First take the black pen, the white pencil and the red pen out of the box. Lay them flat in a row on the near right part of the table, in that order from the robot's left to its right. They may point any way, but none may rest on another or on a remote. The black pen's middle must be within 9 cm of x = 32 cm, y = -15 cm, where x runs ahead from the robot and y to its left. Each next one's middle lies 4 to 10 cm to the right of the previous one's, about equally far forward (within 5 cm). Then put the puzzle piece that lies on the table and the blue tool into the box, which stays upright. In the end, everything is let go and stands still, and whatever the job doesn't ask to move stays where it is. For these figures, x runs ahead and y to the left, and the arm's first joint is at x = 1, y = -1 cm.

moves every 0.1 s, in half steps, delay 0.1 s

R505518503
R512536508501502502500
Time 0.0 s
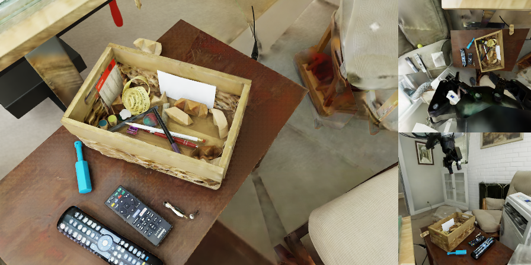C563 R459522298495598480560519578084e379425391

R523572517504506502492
R534604524507510502492
R545640533510514502482
R551664540515518502487
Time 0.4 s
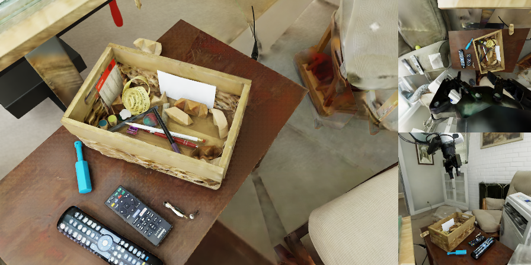C563 R461531299494598481561518577075e384424387

R554678543518524503475
R557684544523528502484
R555688542524530503470
R555688539527532503480
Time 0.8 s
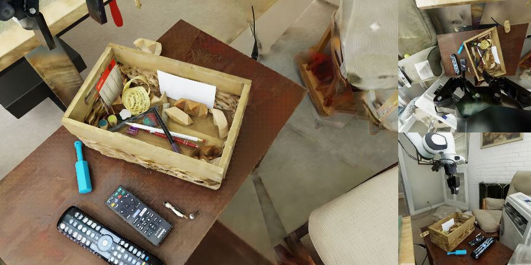C563 R468559307491599492569513571044e401423371

R556688536525532502478
R557690535525534502488
R550690533524532500490
R546688534521530500500
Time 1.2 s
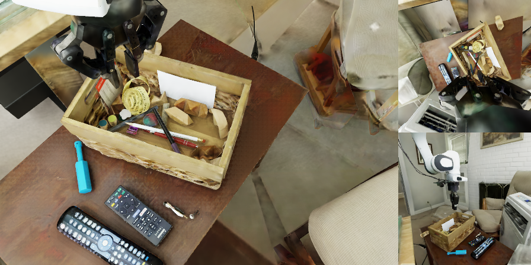C563 R474585313489599505579505561022e420430352

R536668529517524501500
R529650525514520501500
R523618517510516499500
R519592513507512499500
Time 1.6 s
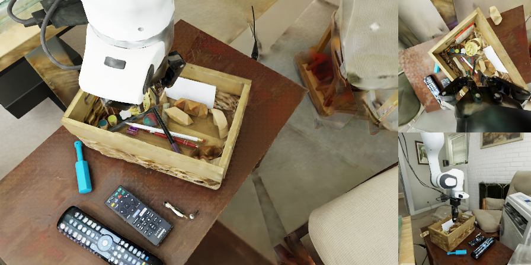C563 R476606317490599514584501555022e434441338

R515564508503510500500
R510546505502508499500
R507530502499506498500
R506520500
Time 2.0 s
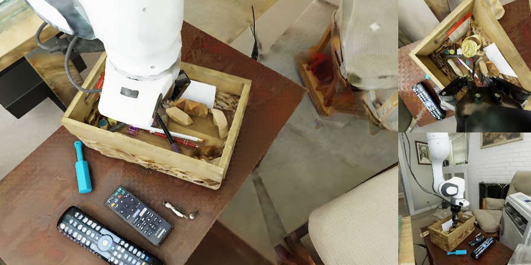C563 R478617319490598516585500552022e440449331

R503512500
R503508500
R502504499
hold
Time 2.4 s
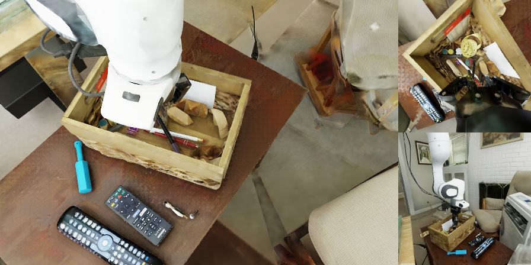C563 R478618319491598517585499552022e441451330

hold
hold
hold
hold
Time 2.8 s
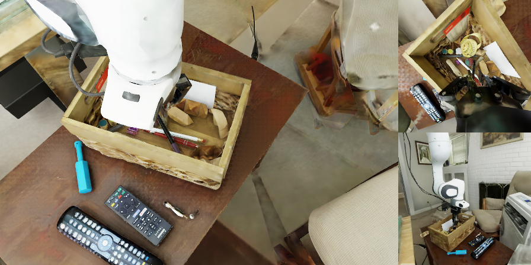C563 R478618319491598516586500551022e442451330

hold
hold
hold
hold
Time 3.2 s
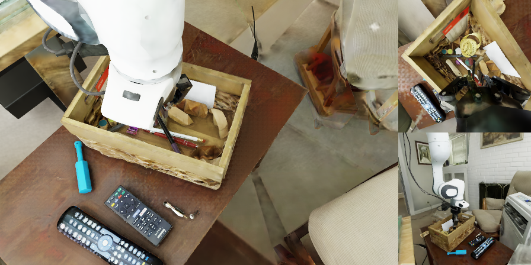C563 R478618319491598516586500551022e442452331

R501514510
R503528519
R501540523501502502500
R500548521
R501544513
R501538507
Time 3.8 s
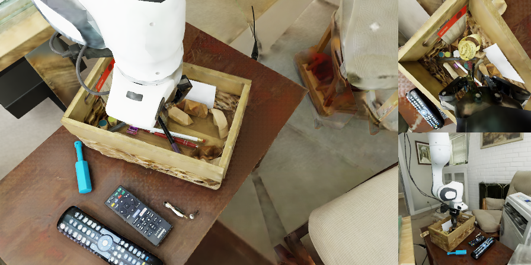C563 R478624322491598516587500550022e445455330

R501526502
R503518500
R503510500
R503506500
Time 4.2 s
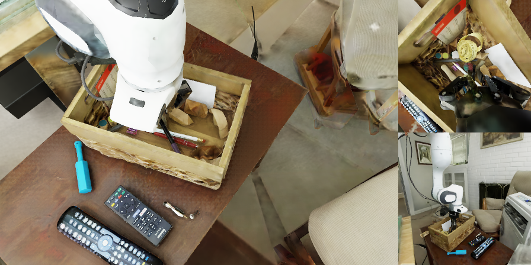C563 R478627322490598516587500550022e447458329

R503504500
hold
hold
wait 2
R500500500500500500478
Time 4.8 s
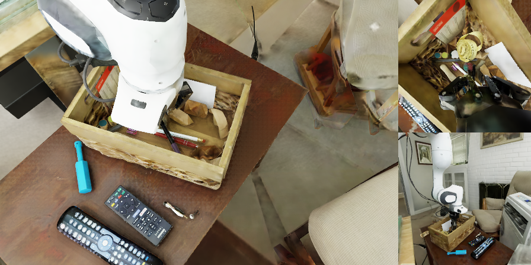C563 R478628322491598516587500550022e448459329

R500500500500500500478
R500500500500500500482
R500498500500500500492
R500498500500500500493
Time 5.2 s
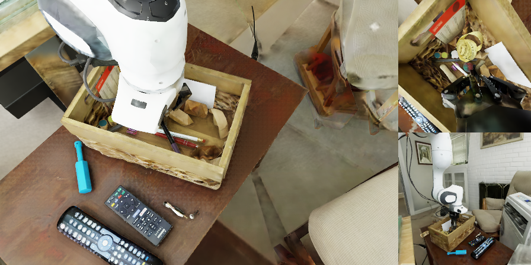C563 R478628322491598516587500550008e447458329

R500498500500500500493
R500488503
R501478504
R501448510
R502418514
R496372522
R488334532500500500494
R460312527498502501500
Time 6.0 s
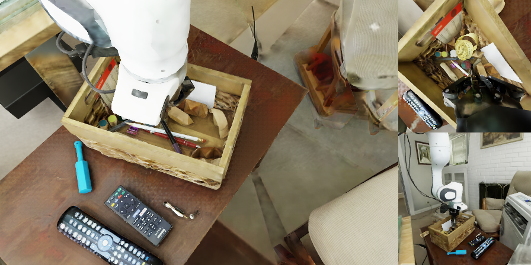C563 R481618323492599515587499549001e443451334

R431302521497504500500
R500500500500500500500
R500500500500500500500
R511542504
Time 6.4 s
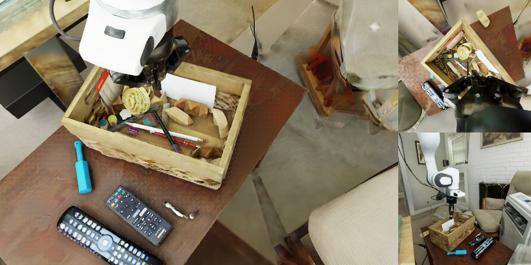C563 R479600324494599513588499547001e433438342

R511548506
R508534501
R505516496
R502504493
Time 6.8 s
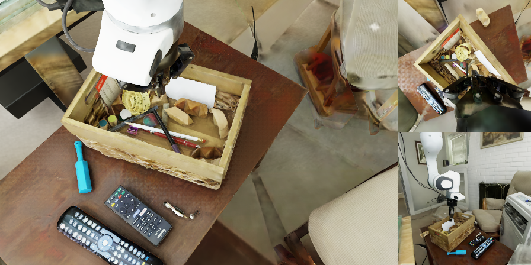C563 R481606325493599515588499548001e436441339

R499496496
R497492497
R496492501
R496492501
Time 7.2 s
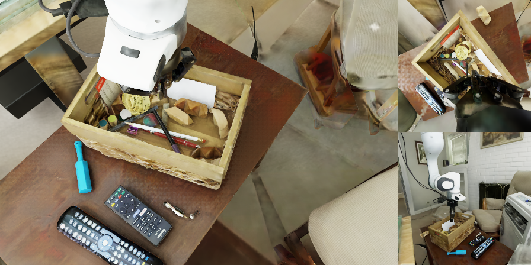C563 R481607324493599514588499548001e437442338

R489508496500500500520
R482524492501498502520
R480554489503496503517
R477580488504494505507
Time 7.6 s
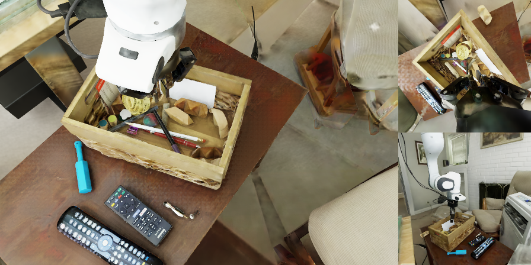C563 R480608323493599514588500548018e438443338

R482592492504494502500
R489594494504494502500
R496582498503494500500
R500570500503494500500
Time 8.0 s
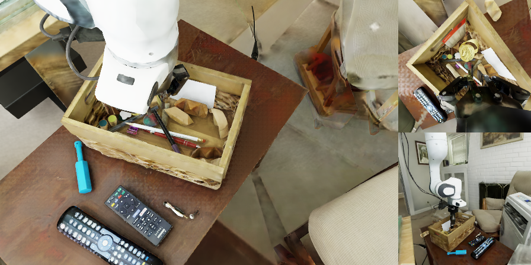C563 R476619322491598515587501548021e442450332

R503552500502494499500
R504540502502494499500
R503530500500494500500
R500524500500494500500
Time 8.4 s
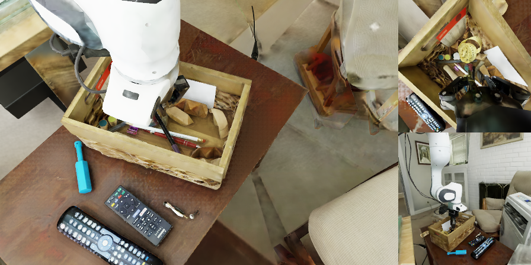C563 R477624323491598516588500548021e445455330

R500520500500494500500
R500516500500494500500
R500514500
R500512500
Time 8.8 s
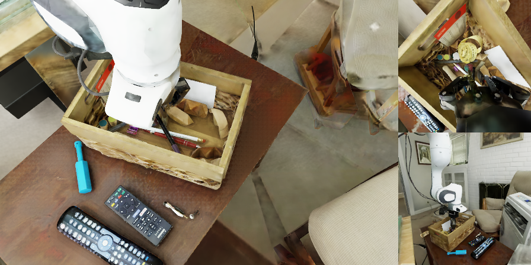C563 R477625323491598516587501549021e447457330

R500512500
R500512500
R500512500
R500508500
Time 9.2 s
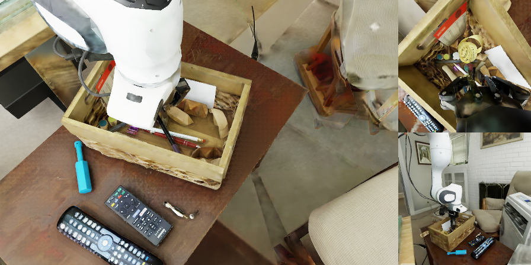C563 R477626323490598515587501550021e447457330

R500504500
hold
hold
hold
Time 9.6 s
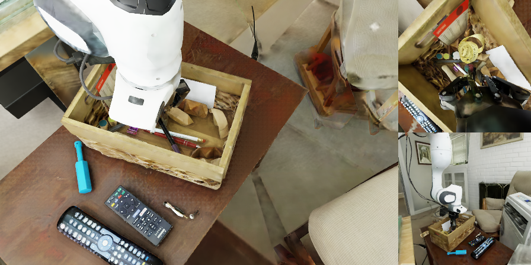C563 R477627323490598515586501551021e448458329

R500498500502502499479
R500498500502502499479
R498496501502502499483
R498496501500500500493
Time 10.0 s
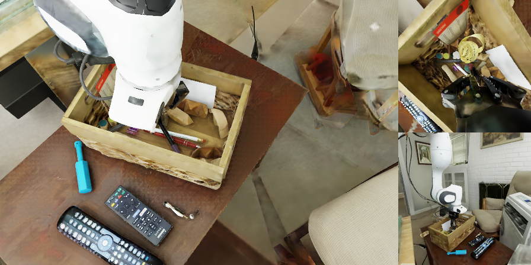C563 R477627323490598515586500551008e448458329

R498496501500500500493
R500496503500500500493
hold
hold
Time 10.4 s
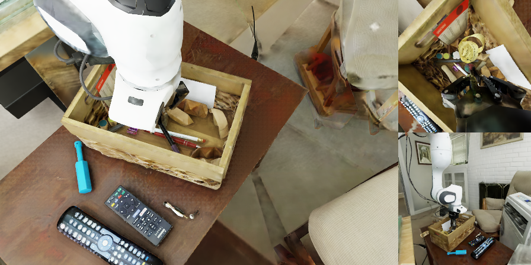C563 R477627323490598515586500551008e448458329

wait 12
R500496500
R498492501
R497482505
R496474511
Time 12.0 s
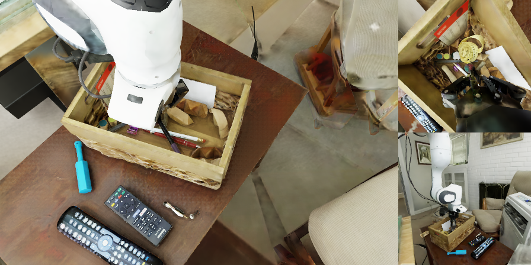C563 R477626323491598515586500551008e447457330

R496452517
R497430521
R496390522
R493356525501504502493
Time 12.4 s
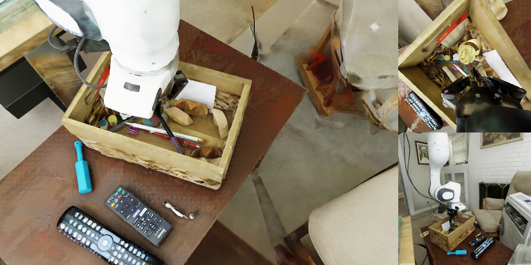C563 R477621325492599515586499552008e444452333

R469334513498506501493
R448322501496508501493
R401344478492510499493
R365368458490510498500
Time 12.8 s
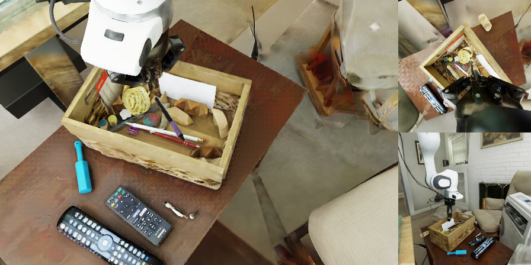C563 R476601327493599514587499549002e432437343

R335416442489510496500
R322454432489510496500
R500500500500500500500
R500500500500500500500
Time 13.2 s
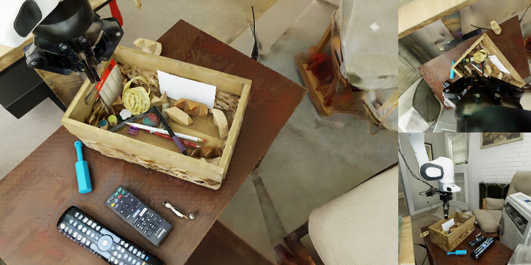C563 R455588319495599510590500544000e415426354

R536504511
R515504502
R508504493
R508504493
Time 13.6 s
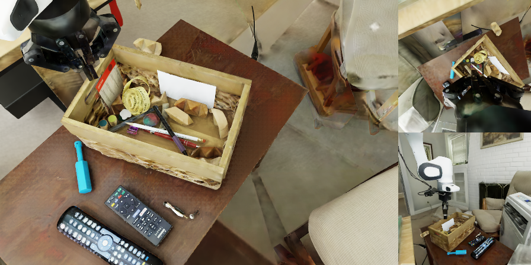C563 R456588321495599509589500546000e415426355

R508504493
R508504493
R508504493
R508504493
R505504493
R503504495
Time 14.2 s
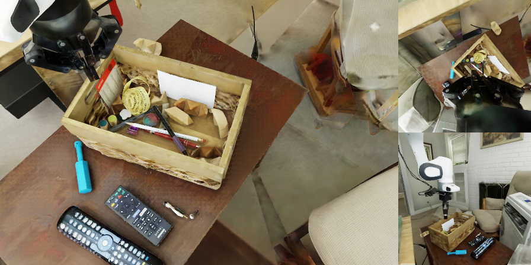C563 R457588320496599509590500544000e415426354

hold
hold
hold
R497498503
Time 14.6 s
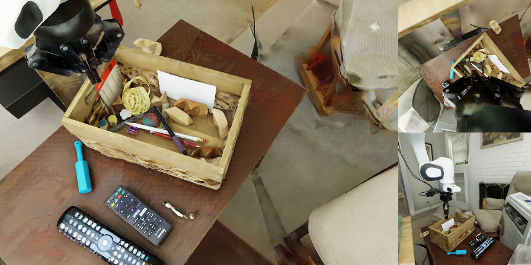C563 R457589320495599510590500544000e416427353

R498496501
R498496501
hold
hold
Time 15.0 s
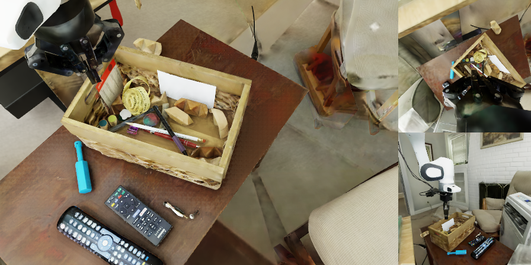C563 R457589320495599510590500544000e416427353

R514504495
R529512491497498500500
R555530484492498499514
R577550478490496501507
R598572473484496500513
R613590468480494499500
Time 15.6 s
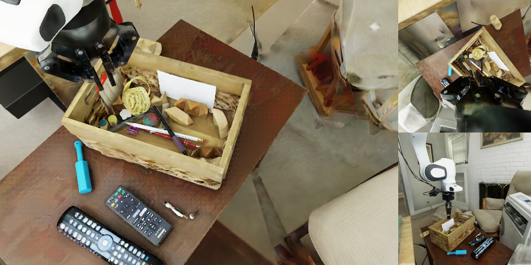C563 R463590317494600506589503545011e420429351

R614604467477494498511
R610612468476494500500
R593612470479494500500
R577608470482494500500
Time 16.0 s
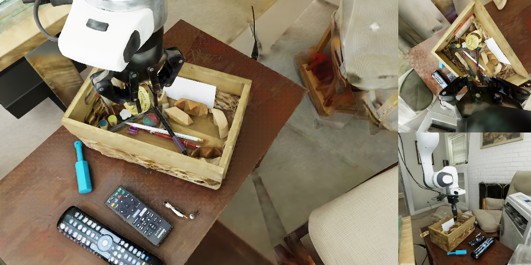C563 R479603312493600494588509547021e438439346

R554594474487496501500
R537582476490496498500
R524566482493496498500
R514552488495498497500
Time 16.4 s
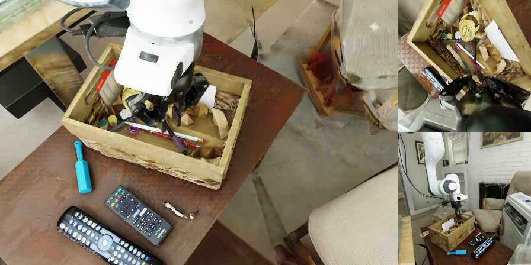C563 R485613310491599489587513547021e450448346

R509540495
R507532499
R507524502
R507520502
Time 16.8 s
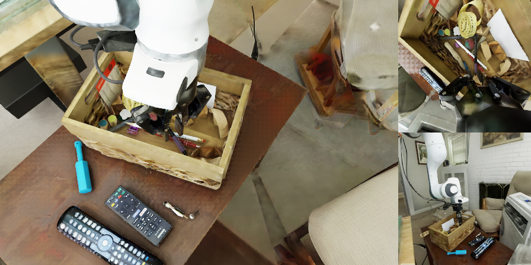C563 R486617308491599488587514547021e454453346

R507516505
R507514505
R505514506
R505512506
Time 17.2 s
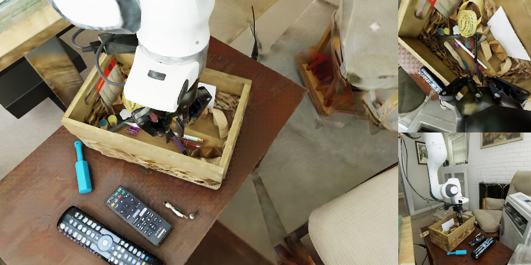C563 R486618308491599488587514547021e454454345

R502512506
R500508506
R500504503
hold
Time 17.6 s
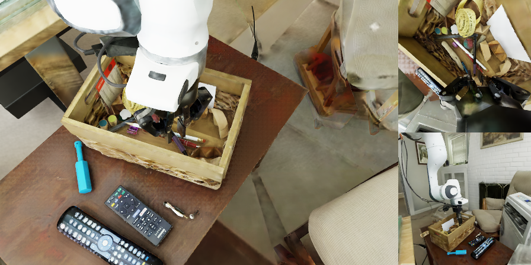C563 R487620309493599487587513548021e456455346

hold
R499496498
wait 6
R498496507503498497500
R495496512508496493500
R493498519513494491500
R488500523519492489500
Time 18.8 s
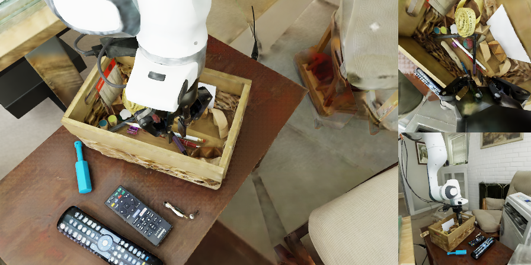C563 R487620309495599488587510548021e455455343

R487504522521490487500
R488506516519488486500
R491518514515490490500
R495530512511492491500
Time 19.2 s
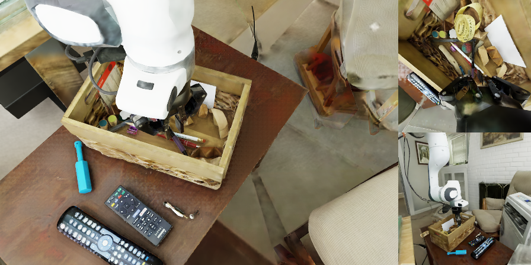C563 R485621311500600497586501551021e451456336

R498538513506494495500
R502546514505494496500
R504542510504494499500
R505538503503494497500
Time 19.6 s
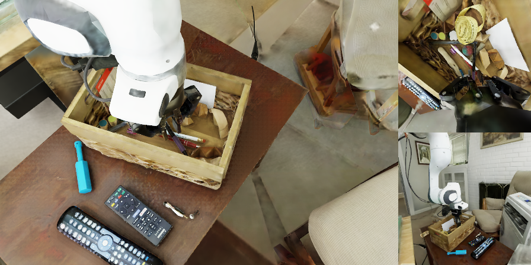C563 R484625313502600499586499552021e450458332

R510530499
R509526498
R506522498
R506518498
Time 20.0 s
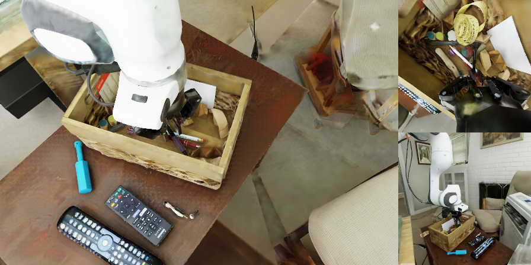C563 R485627313502600499585498552021e451461331

R506516498
R506514498
R504514499
R504514499
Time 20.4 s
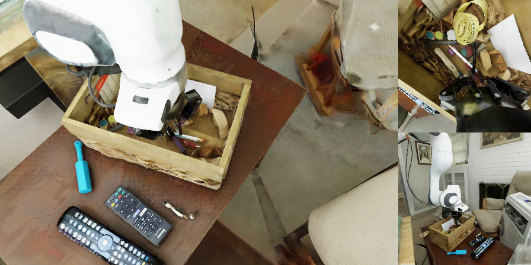C563 R485628313503600499585498552021e452462331

R503512500
R502510499
R502504499
hold
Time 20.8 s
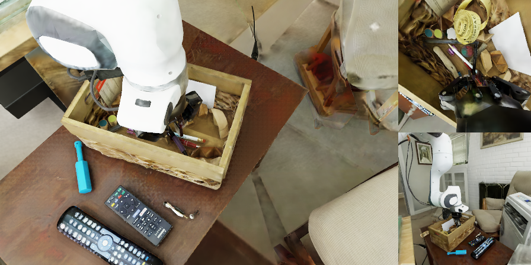C563 R485629313503600500584498554021e452463331

hold
hold
hold
hold
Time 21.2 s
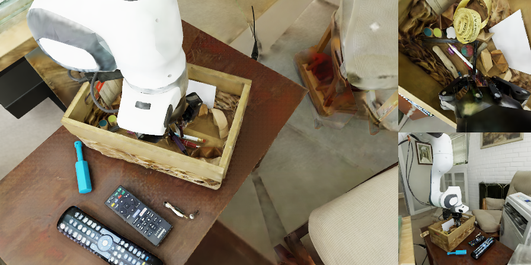C563 R486630313503600500584497554021e452463330

hold
R498498501500500503479
R498498501500500503479
R498498501500500503483
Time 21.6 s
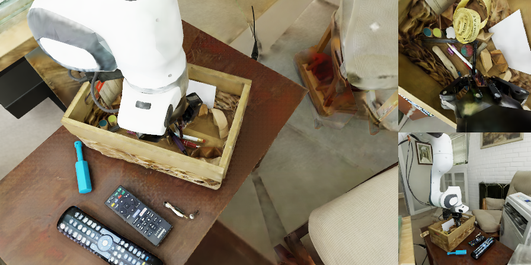C563 R486630313504600500584497554013e452463330

R494498500500502503491
R494498500500500503491
R494498500500500503491
R494498500
R494498500
R494498500
R496498501
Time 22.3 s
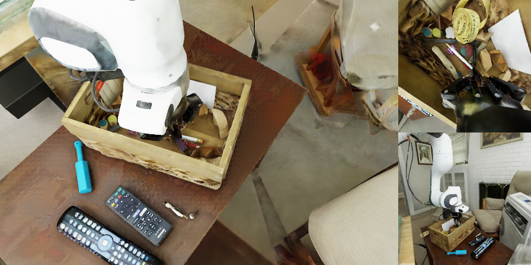C563 R486629313503600500584497554009e452463330

hold
hold
hold
hold
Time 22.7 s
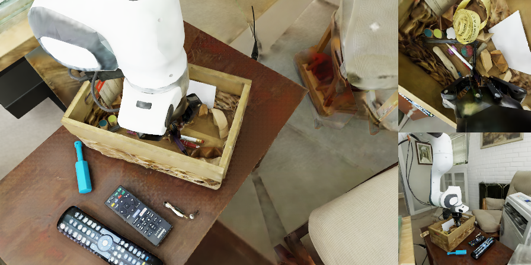C563 R485629313502600500584498554009e452463330

R500496500
R500492500
R500488500
R500486500
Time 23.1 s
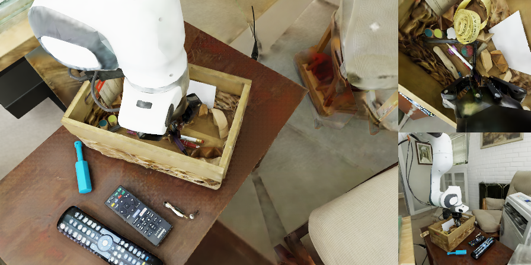C563 R485629313502600500584498554009e452463330

R500484500
R501484502
R501488502
R501490502
